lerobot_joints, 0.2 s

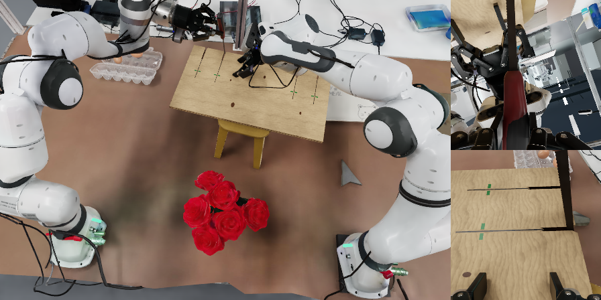R joints 20 34 18 -89 33 146 -71, 619 -6 257, 11 63 -77, 98 -18 0, 71. L joints -7 36 -16 -80 -78 109 -49, 652 64 414, -11 -98 -15, 93 -16 33, 30. Camera -206 -18 1196, 44 3 -90, 9 -100 2
{"right_j1.pos": 20.1, "right_j2.pos": 33.7, "right_j3.pos": 17.9, "right_j4.pos": -89.3, "right_j5.pos": 32.8, "right_j6.pos": 145.7, "right_j7.pos": -70.6, "right_grip.pos": 80, "left_j1.pos": -7.3, "left_j2.pos": 35.6, "left_j3.pos": -15.9, "left_j4.pos": -79.9, "left_j5.pos": -78.3, "left_j6.pos": 108.6, "left_j7.pos": -48.6, "left_grip.pos": 34}

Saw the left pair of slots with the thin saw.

{"right_j1.pos": 19.7, "right_j2.pos": 35.5, "right_j3.pos": 18.6, "right_j4.pos": -88.8, "right_j5.pos": 33.6, "right_j6.pos": 146.5, "right_j7.pos": -72.3, "right_grip.pos": 80, "left_j1.pos": -7.4, "left_j2.pos": 35.6, "left_j3.pos": -15.8, "left_j4.pos": -79.6, "left_j5.pos": -78.0, "left_j6.pos": 108.4, "left_j7.pos": -49.8, "left_grip.pos": 0}
